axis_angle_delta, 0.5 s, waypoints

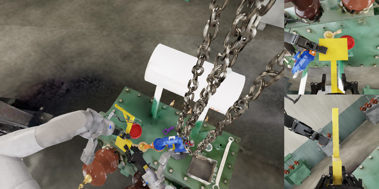R 365 171 202, 44 88 14, 74 -27 -61, 18. L 393 205 275, 34 -22 -92, 23 96 -15, 35. Camera 149 0 1107, 47 22 -86, 43 -90 0

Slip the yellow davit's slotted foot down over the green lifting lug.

right position: -0.2 0.0 -0.1; rotation: 0.04 -0.88 0.46 0.3; gripper: 0.0
left position: 0.3 -0.1 -0.4; rotation: 0.96 0.08 0.25 0.3; gripper: 3.6
